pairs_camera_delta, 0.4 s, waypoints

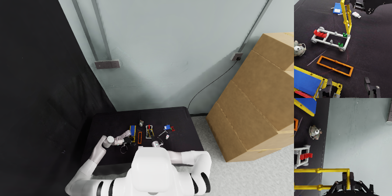R 26 303 1077, -30 -59 75, -18 -73 -65, 7. L -131 409 1102, 72 20 66, 39 67 -63, 71. Camera 1181, -3 -67 -74

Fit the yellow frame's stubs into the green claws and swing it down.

R: position x=-9 y=-5 z=+6 rotation rx=+5.6 ry=-0.9 rz=+7.3 grip=-7
